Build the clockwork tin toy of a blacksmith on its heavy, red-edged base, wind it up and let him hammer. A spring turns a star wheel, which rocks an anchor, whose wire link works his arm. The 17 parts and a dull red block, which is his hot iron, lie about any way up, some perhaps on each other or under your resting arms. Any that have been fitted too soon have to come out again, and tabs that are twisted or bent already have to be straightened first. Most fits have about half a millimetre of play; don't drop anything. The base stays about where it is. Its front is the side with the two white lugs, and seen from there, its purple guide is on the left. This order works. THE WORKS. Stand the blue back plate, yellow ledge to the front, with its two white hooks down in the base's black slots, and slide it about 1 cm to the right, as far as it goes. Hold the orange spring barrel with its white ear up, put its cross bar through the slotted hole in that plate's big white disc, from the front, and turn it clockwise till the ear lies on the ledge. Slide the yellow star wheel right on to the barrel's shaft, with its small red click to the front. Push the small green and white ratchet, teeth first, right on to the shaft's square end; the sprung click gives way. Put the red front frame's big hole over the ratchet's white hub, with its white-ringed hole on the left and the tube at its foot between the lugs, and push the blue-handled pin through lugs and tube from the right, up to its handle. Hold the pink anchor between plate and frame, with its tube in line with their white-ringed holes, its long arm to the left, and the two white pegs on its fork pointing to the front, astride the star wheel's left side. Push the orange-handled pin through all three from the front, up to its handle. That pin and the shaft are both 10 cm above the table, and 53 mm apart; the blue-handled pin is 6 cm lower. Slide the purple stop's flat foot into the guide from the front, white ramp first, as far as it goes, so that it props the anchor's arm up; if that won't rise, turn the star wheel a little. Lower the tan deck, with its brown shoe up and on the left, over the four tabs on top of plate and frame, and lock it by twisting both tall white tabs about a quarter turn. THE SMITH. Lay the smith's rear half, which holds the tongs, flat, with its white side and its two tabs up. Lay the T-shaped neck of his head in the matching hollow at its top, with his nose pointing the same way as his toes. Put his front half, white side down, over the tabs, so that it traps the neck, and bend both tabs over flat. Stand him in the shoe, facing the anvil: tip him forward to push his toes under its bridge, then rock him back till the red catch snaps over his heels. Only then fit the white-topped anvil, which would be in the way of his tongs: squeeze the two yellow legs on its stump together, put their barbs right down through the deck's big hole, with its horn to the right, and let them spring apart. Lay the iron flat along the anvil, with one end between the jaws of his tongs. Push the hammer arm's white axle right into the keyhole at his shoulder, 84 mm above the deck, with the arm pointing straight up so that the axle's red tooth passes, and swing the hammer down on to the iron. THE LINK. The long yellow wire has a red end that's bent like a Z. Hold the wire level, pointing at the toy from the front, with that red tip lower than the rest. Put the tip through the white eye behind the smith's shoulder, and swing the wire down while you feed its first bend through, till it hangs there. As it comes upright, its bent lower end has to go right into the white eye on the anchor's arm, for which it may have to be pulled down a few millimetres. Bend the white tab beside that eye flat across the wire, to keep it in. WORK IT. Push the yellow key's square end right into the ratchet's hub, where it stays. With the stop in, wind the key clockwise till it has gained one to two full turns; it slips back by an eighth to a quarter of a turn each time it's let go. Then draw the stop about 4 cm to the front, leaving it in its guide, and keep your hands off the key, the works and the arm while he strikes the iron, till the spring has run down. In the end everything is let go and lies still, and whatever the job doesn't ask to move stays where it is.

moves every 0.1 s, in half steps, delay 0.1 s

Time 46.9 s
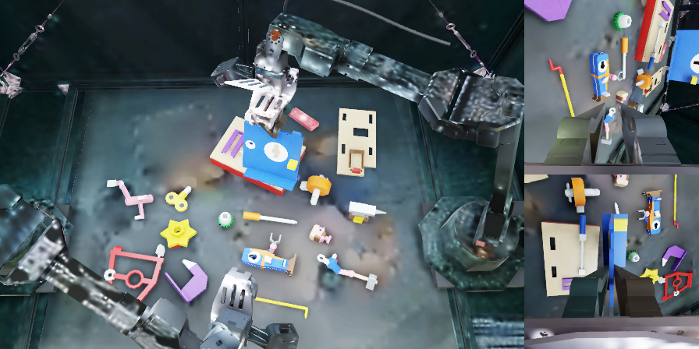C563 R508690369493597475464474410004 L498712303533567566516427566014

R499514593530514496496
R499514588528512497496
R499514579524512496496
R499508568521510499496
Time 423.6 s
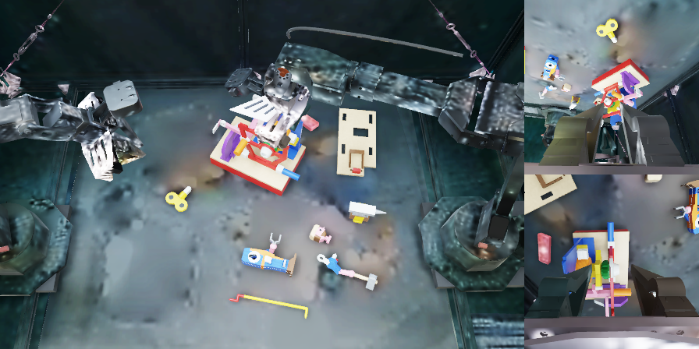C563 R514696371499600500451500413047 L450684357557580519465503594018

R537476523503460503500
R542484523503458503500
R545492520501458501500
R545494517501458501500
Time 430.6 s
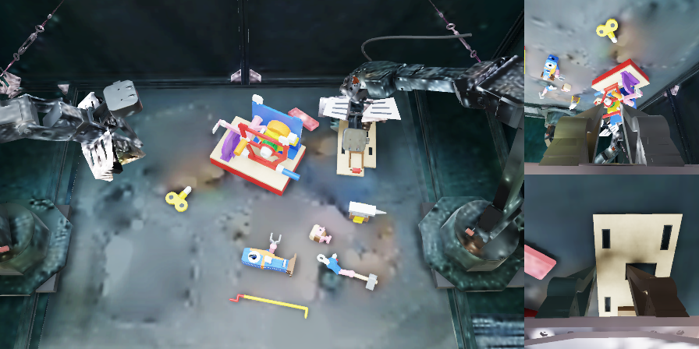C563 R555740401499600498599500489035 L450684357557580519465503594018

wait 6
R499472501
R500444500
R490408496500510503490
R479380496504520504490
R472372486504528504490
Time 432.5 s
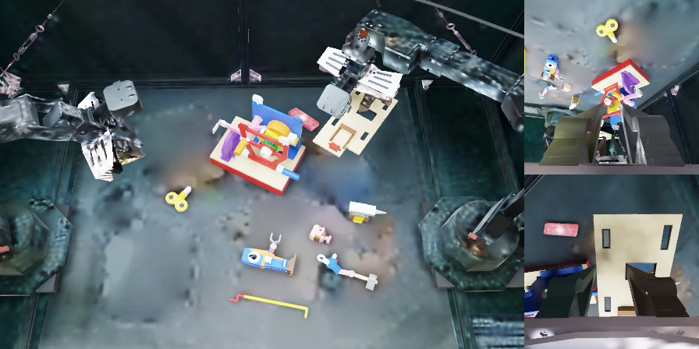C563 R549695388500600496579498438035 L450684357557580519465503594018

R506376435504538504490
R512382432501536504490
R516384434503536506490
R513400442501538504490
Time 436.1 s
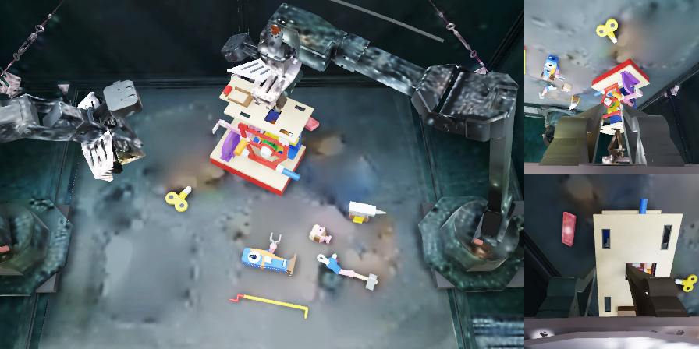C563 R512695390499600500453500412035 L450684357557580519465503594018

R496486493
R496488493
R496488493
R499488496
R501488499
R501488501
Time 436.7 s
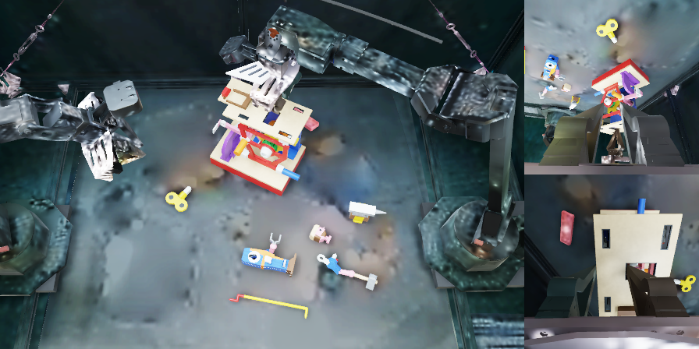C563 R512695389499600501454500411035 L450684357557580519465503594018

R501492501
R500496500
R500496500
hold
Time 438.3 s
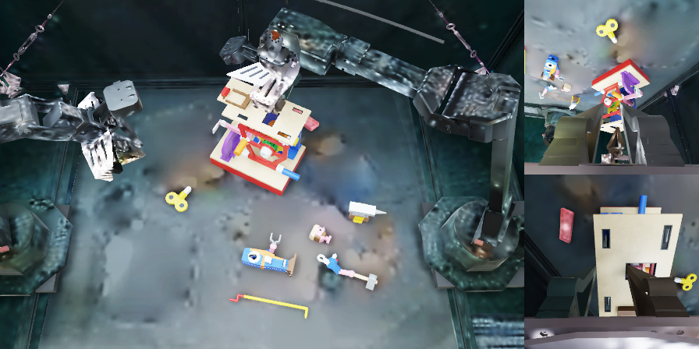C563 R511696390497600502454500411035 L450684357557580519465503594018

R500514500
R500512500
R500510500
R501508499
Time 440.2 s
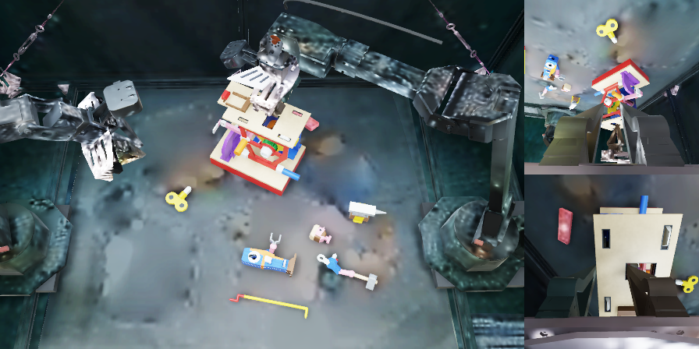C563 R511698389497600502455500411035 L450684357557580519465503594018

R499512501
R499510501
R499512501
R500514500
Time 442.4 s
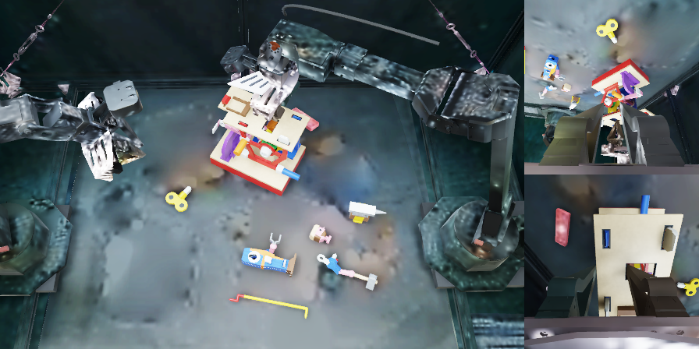C563 R511702389497600502454500411036 L450684357557580519465503594018

R501504499
R501504499
R501504499
R501506501
R501506501
R501506501
R501506501
R500506500
R501506501
R500506500
R501502501500500500514
R500498500500500500510
R500500500500500500508
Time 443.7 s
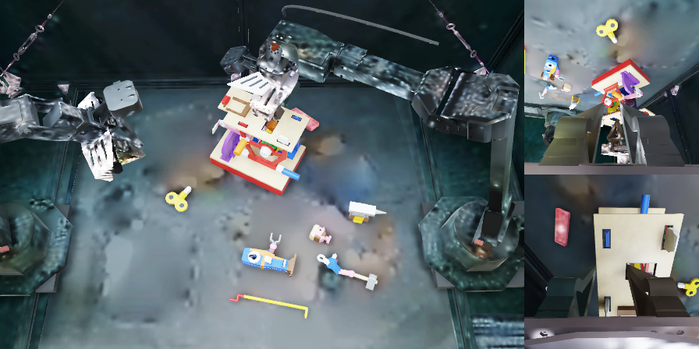C563 R511702389497600502455500411041 L450684357557580519465503594018

hold
R501496499
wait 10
R500474500
R501452499
R500436483
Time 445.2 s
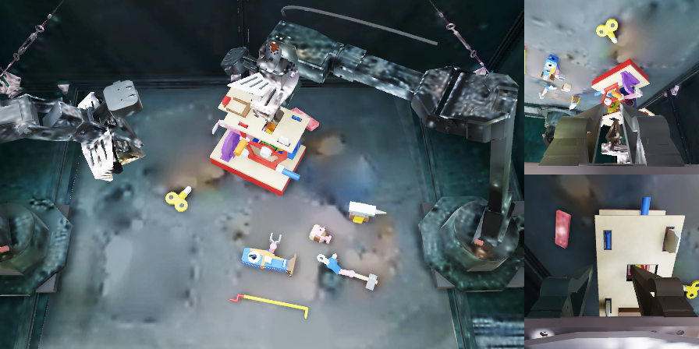C563 R512702389499600501455500411045 L450684357557580519465503594018

R497432466
R498448449
R498468443501500504500
R502486448
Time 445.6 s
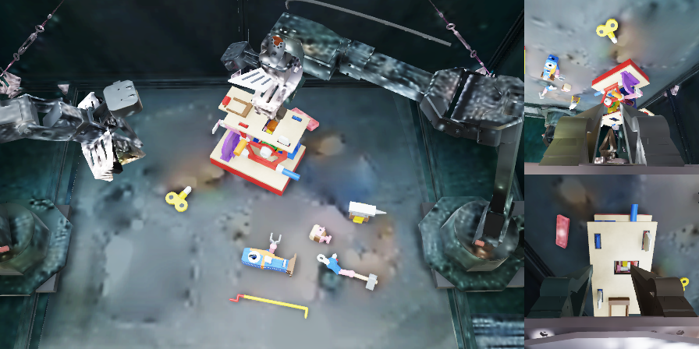C563 R512693383498600501454501411045 L450684357557580519465503594018

R502494465
R502498473
R503498475
R502498476
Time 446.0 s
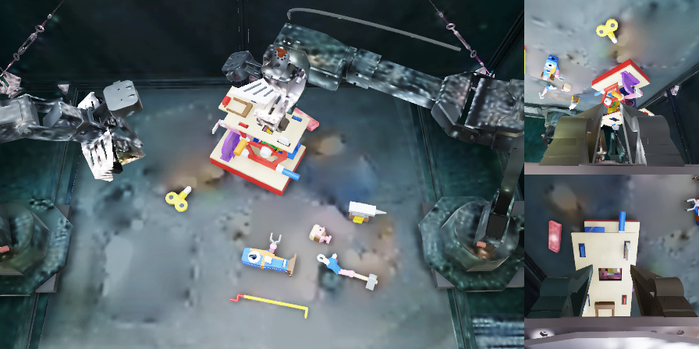C563 R513692377498600502454501411045 L450684357557580519465503594018

R500496477
R502498479
R500498480
R500498480499502501500
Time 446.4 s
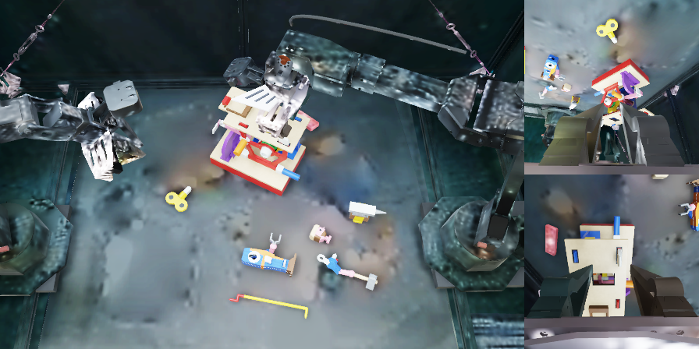C563 R514692374498600502454501411045 L450684357557580519465503594018

R499500484
R499498490
R497498494
R499498496
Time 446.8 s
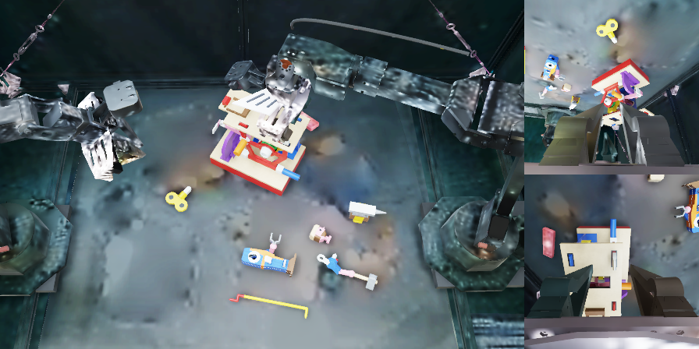C563 R514692372498600501454500411045 L450684357557580519465503594018

R497500494
R496498496
hold
hold
hold
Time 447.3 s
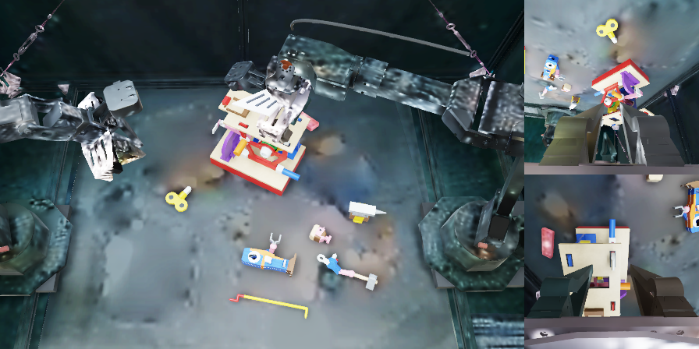C563 R514692372498600501454500411045 L450684357557580519465503594018

hold
R499500501500500500475
R499500501500500500475
R499500501500500500486
hold
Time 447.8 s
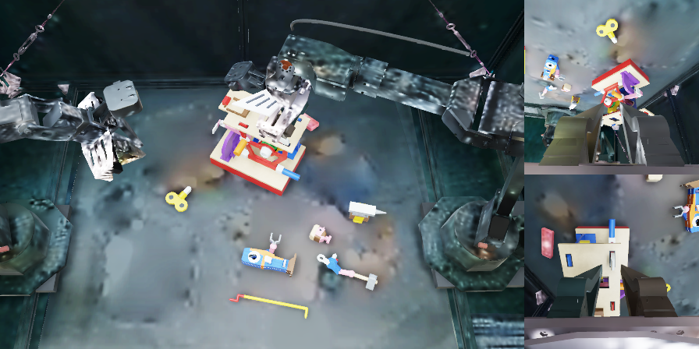C563 R514692371498600501454500411021 L450684357557580519465503594018

hold
hold
R499510501
R499520501
R500520500
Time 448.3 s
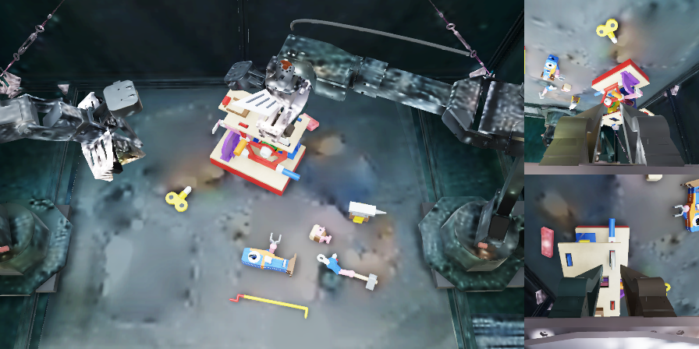C563 R513692372497600501454500411021 L450684357557580519465503594018

R504526499
R506530497
R504530499
R504524499
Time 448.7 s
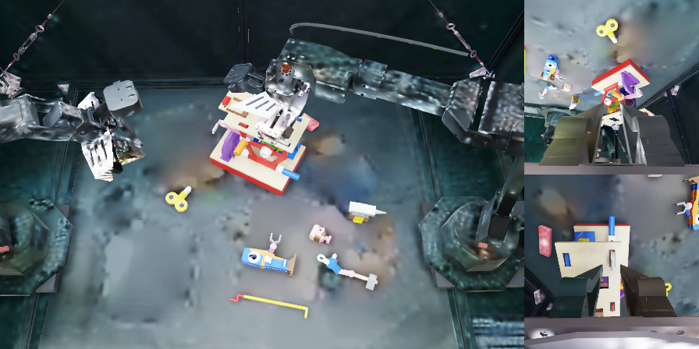C563 R513694372496600502454500411021 L450684357557580519465503594018

R506526497
R506530497
R506532497
R506530497
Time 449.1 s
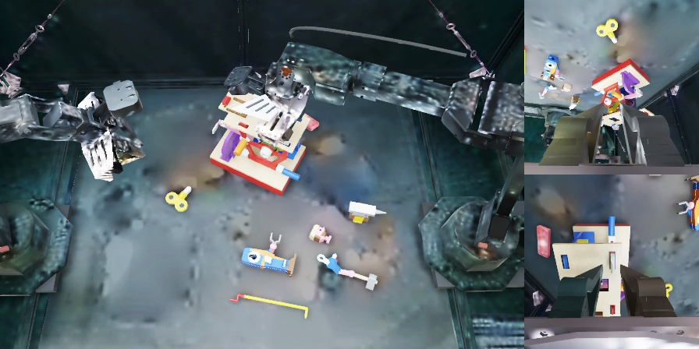C563 R513696372495600502453500411021 L450684357557580519465503594018

R506524497
R506522497
R506518497
R506516497
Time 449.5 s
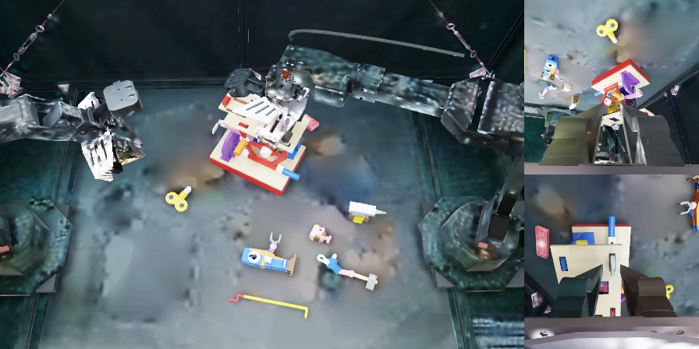C563 R513698372495600502453500411021 L450684357557580519465503594018

R506516497
R504512499
R501508499
hold
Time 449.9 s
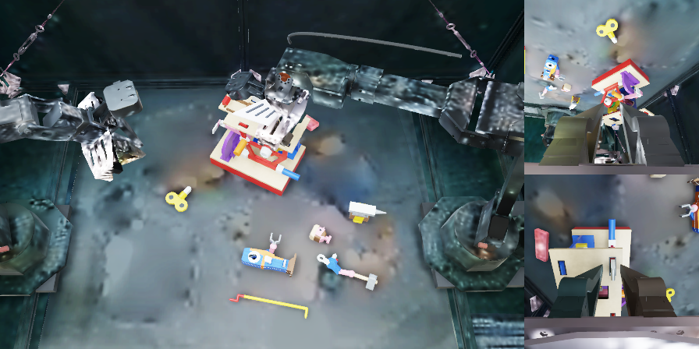C563 R513699372497600501453500411021 L450684357557580519465503594018

hold
hold
hold
R501500501500500500480
R501500501500500500480
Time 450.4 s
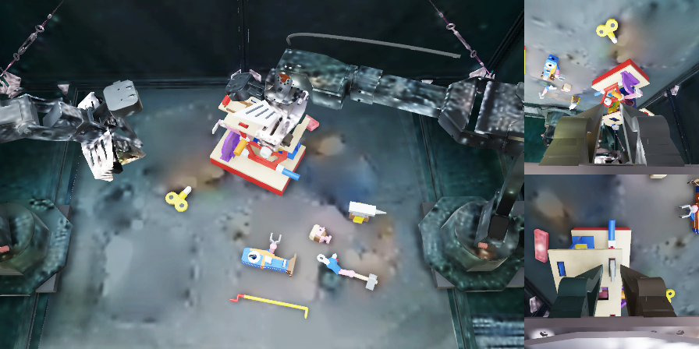C563 R513700372497600501454500411014 L450684357557580519465503594018

R501500501500500500492
hold
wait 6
R500500500500484500497
R500498500501468501497
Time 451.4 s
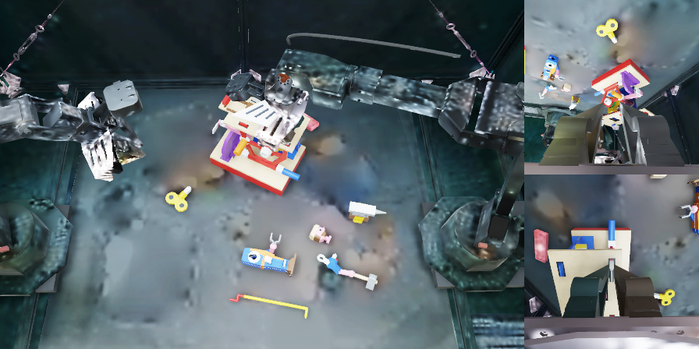C563 R514700371497600501455500411004 L450684357557580519465503594018

R500500500500460500497
R501500501503458500497
R501498501503458500497
R500500500500458500497
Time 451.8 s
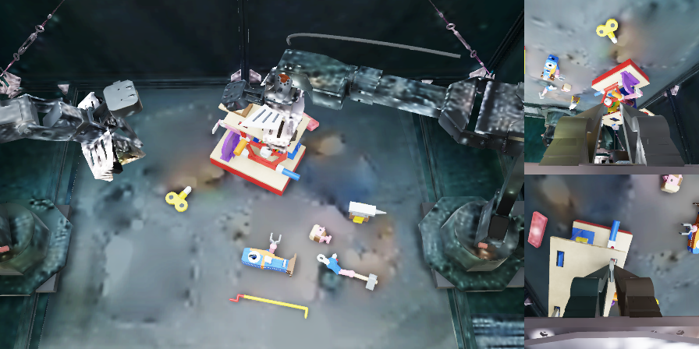C563 R514700371497600500478500402004 L450684357557580519465503594018

R500500500500460500497
R500500500500460500497
R500500500501458501497
R500500500501458501497
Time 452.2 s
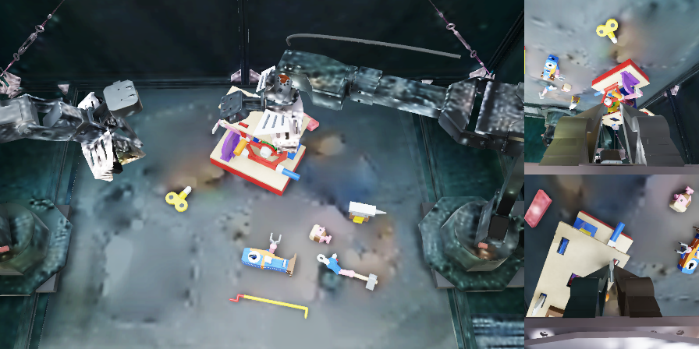C563 R514700371497600500505500400004 L450684357557580519465503594018

R500500503503458500497
R501500501503458500497
R500500500501458501497
R499500501500460500497
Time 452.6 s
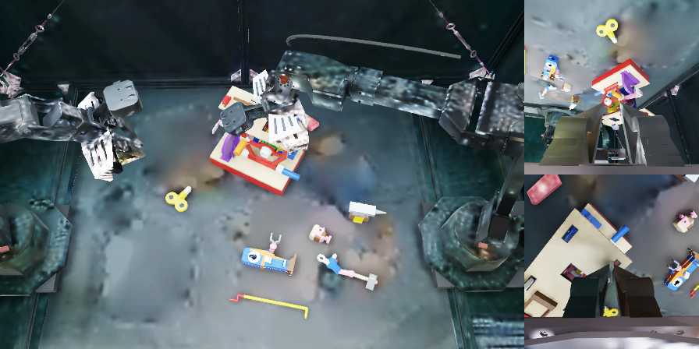C563 R514700371497600499532500405004 L450684357557580519465503594018

R500500503500460500497
R500500500500458500497
R500500500503458500497
R499500501501458501497
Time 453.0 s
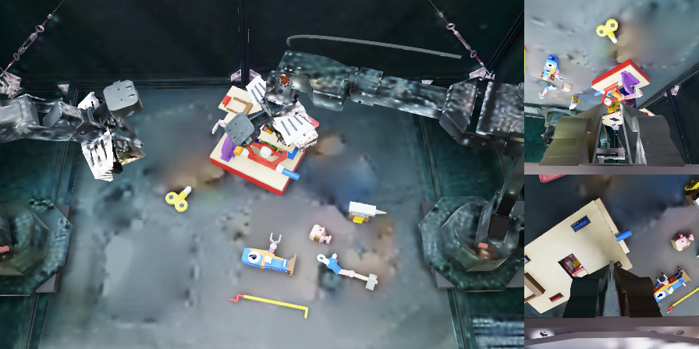C563 R514700371497600498556500417004 L450684357557580519465503594018

R499500501501458501497
R500500503501460501497
R499498501501460501497
R499500501501458501497
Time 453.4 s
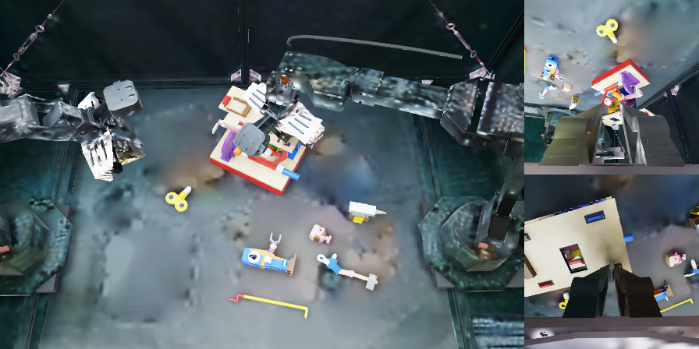C563 R514700371497600498576500435004 L450684357557580519465503594018

R500500500501458501497
R499500501501458501497
R499500501501474501497
R499500501500490500497
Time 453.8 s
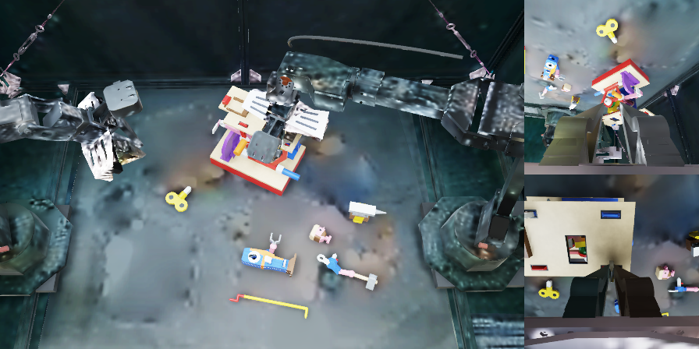C563 R514700371498600497590501456004 L450684357557580519465503594018

hold
hold
hold
R500500500500500500514
R500500500500500500511
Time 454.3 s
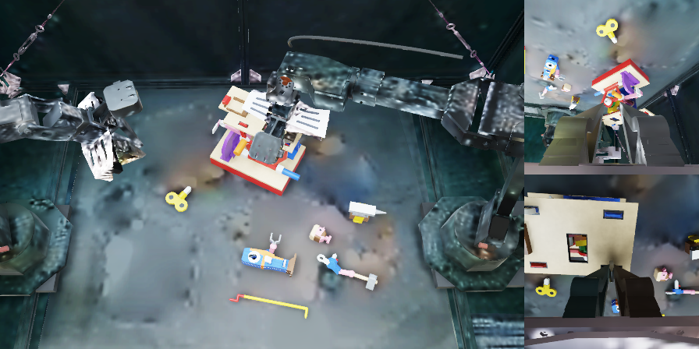C563 R514700371498600497591501458005 L450684357557580519465503594018

R500500500500500500508
hold
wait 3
R500468500500502500506
R500438500500502500506
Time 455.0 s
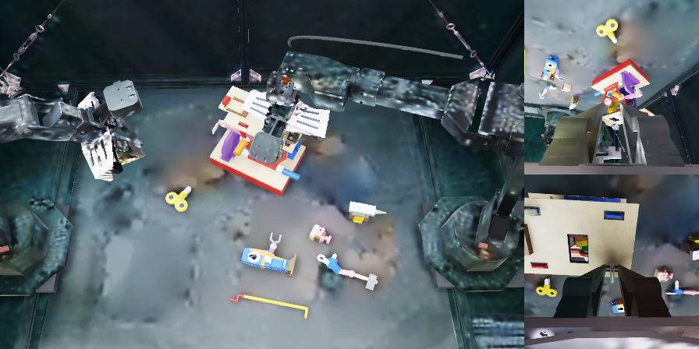C563 R514700371498600497591501458015 L450684357557580519465503594018

R493442510500518500500
R484460518500532503500
R480480525500542503500
R481488530500544503500
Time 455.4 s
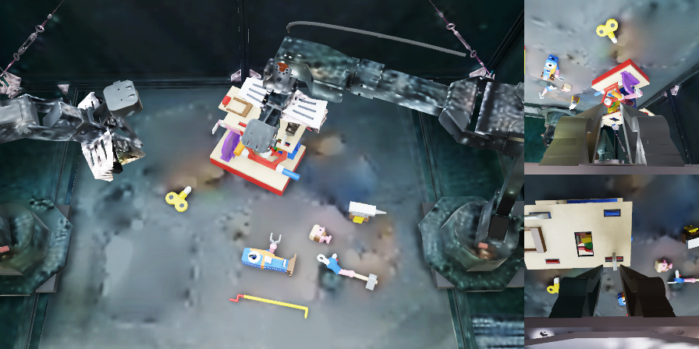C563 R513693372498600497586500448020 L450684357557580519465503594018

R481490532500544503500
R483488531500544503500
R484488530500544500500
R484488530500544500500
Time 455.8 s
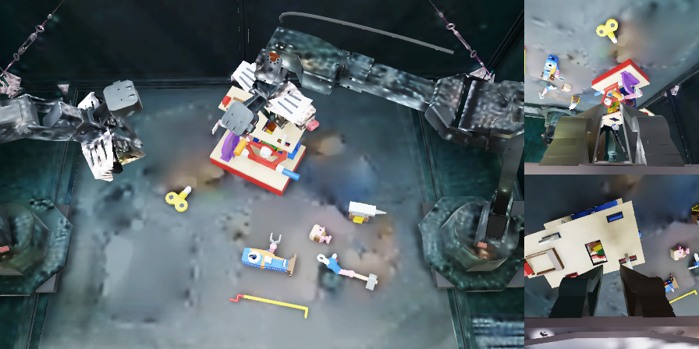C563 R510692376498600498569500427020 L450684357557580519465503594018

R483490531500544503500
R484490532500544503500
R486490531500544503500
R487488532501544501500
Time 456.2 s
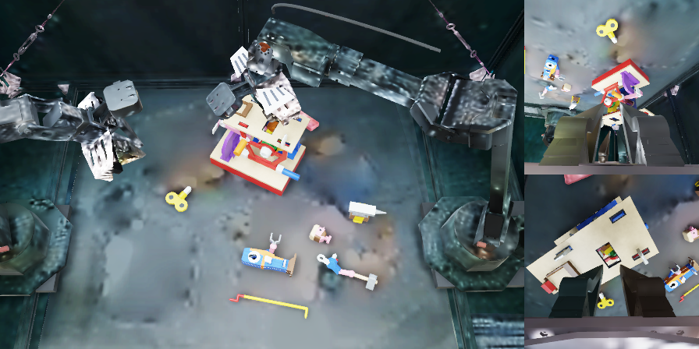C563 R507692380498600498547499412020 L450684357557580519465503594018

R487488530501544504500
R488490531501544504500
R488492531501544501500
R490490532501544501500
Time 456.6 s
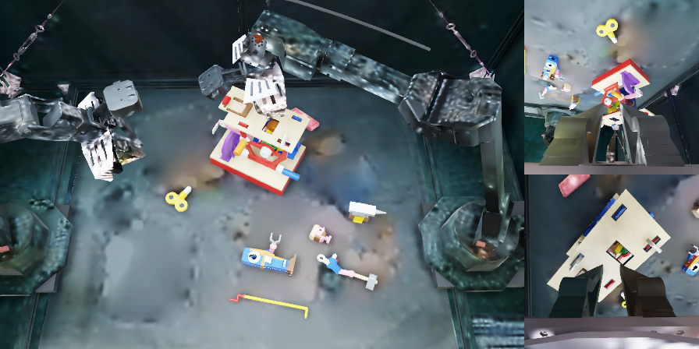C563 R505692384498600499522499402020 L450684357557580519465503594018

R490490532501544501500
R491490534501544504500
R493490532501544504500
R493490532501544504500
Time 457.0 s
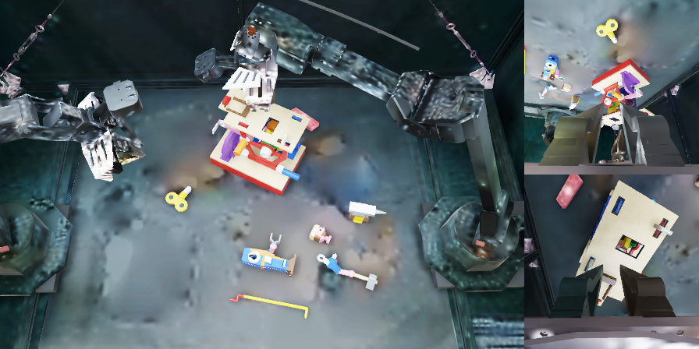C563 R503692388499600499496499400020 L450684357557580519465503594018

R496490524503528503500
R496488521503524503500
R496488521503528503500
R497490523501530504500
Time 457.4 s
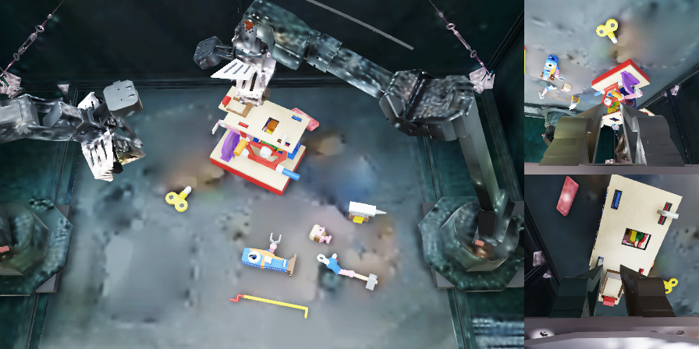C563 R502693391499600500477499403020 L450684357557580519465503594018

R498490524501530504500
R497488525503532503500
R497488525503530503500
R498488518503520503500
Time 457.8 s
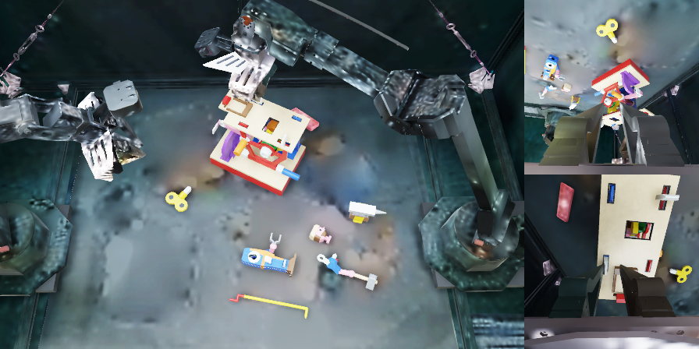C563 R501693394499600500460499408020 L450684357557580519465503594018

R501488513503510503500
R503486511503504503500
R501486510
R501486510503504503500
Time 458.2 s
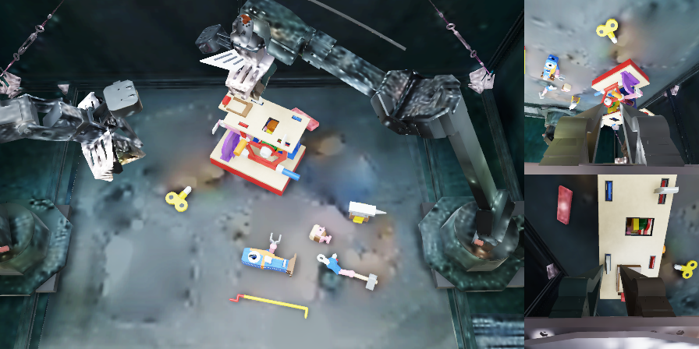C563 R501694395499600500456499410020 L450684357557580519465503594018

R501486510504504504500
R501488510
R501490504
R503490503
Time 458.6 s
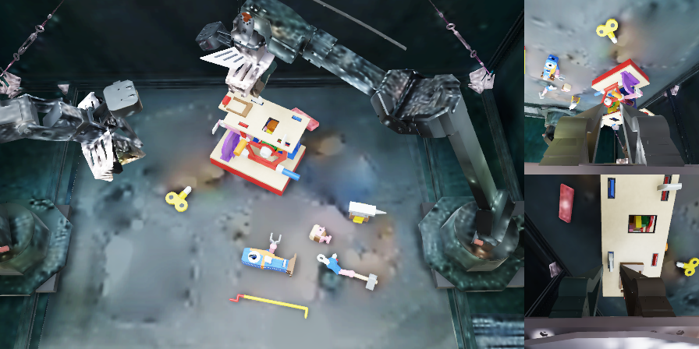C563 R501693396498600501455500411020 L450684357557580519465503594018

R500490500
R501492499
R501492499
R501494499
hold
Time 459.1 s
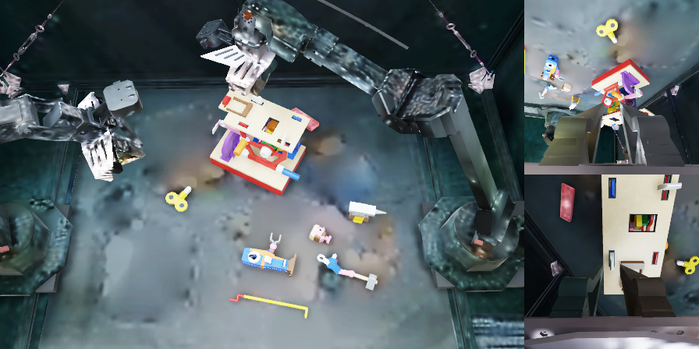C563 R501692396497600502455500411020 L450684357557580519465503594018

hold
R500504497
hold
hold
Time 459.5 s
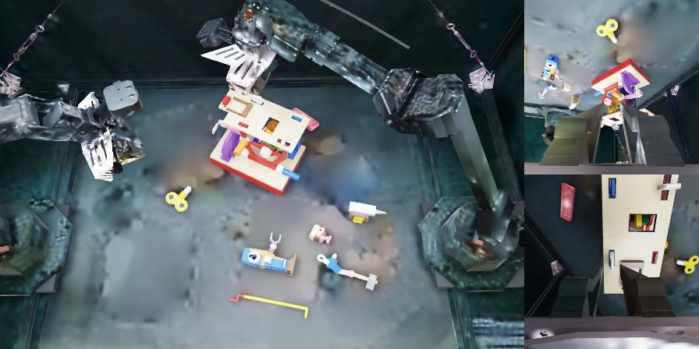C563 R501692396497600502455500411020 L450684357557580519465503594018

hold
R499512499
R500522500
R499520499
R499516499
R500516500
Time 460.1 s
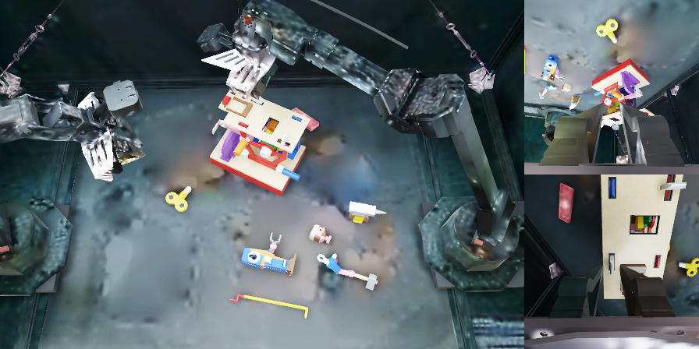C563 R501695396498600501454500411020 L450684357557580519465503594018

R500518500
R499510501
R499510499
R500512500
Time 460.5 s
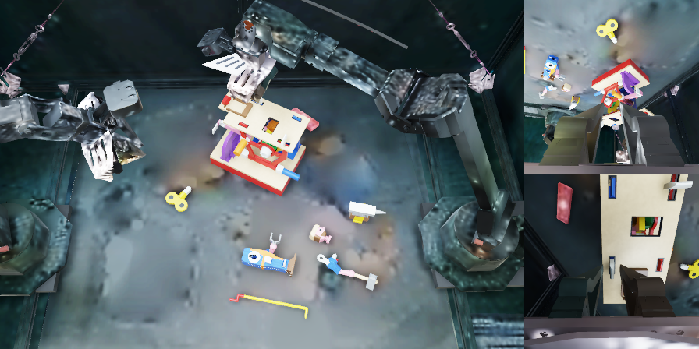C563 R501697396498600501454500411020 L450684357557580519465503594018

R499516499
R499514501
R497506500
hold
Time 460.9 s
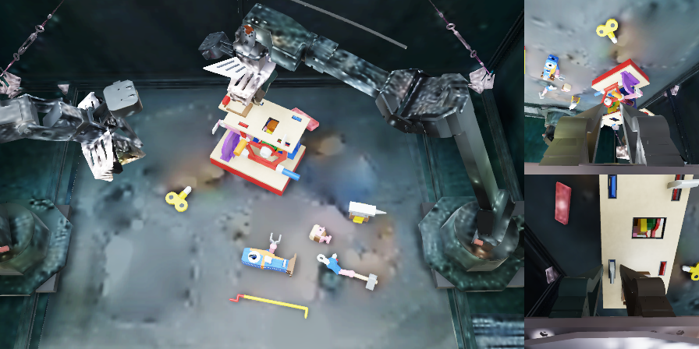C563 R501700396498600501454500411020 L450684357557580519465503594018

hold
hold
R499500499499500501480
R499500499499500501480
R499500499499500501492
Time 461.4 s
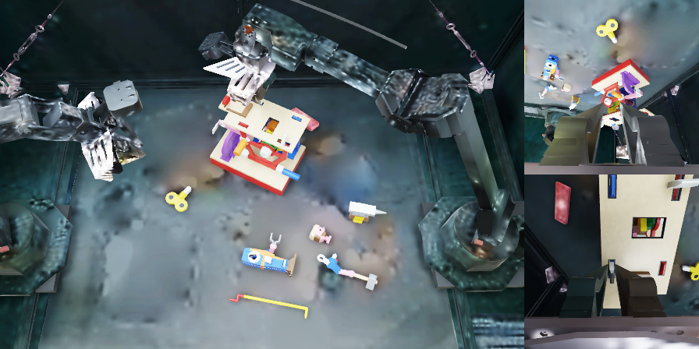C563 R501700396498600501454500411006 L450684357557580519465503594018

hold
hold
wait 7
R500502500501484499497
R500502500501468499497
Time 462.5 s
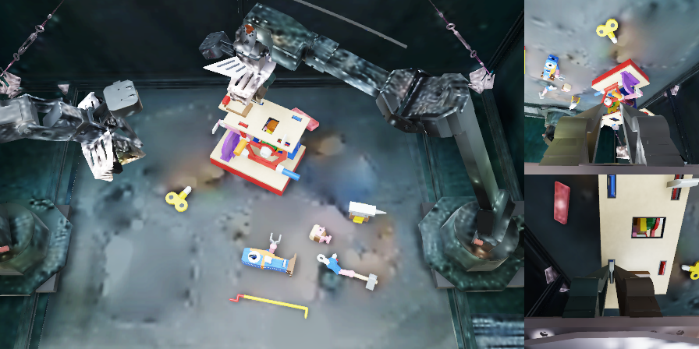C563 R501700396497600501455499411004 L450684357557580519465503594018

R500502500501460499497
R501502501501458499497
R500502500501458499497
R500502500501458499497
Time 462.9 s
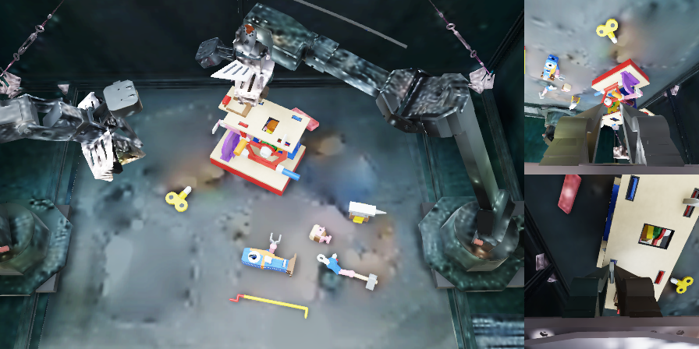C563 R501700396497600500478499402004 L450684357557580519465503594018

R500502500501458499497
R500502500501456499497
R500502500501458499497
R500502500501458499497
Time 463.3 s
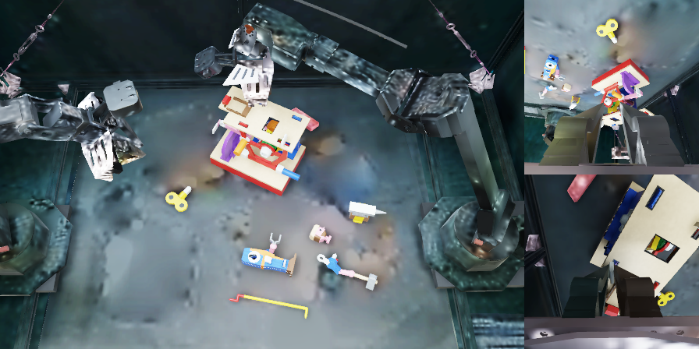C563 R501700396497600499505499400004 L450684357557580519465503594018

R500502500501458499497
R500502500501458499497
R500502500501458499497
R499502499503456500497
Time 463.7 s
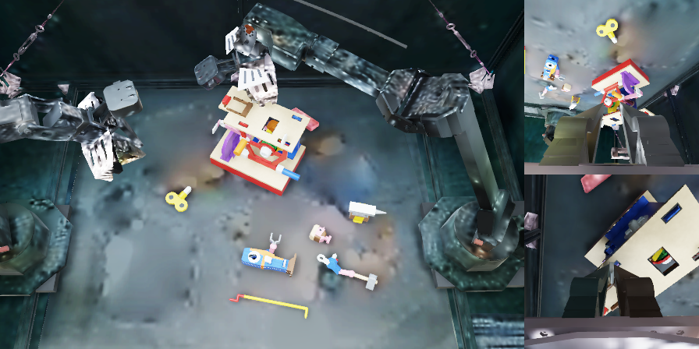C563 R501700396497600498531500405004 L450684357557580519465503594018

R499502499503456500497
R499500499503458500497
R500502500503458497497
R500502500503458497497
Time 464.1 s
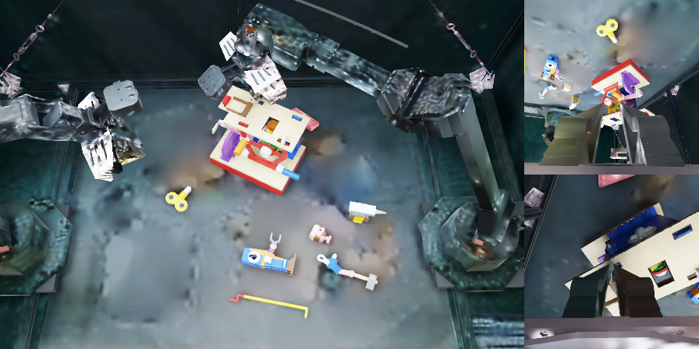C563 R501700396496600498555500417004 L450684357557580519465503594018

R500502500503458497497
R501500499501458499497
R501500499501458499497
R501500499501458499497
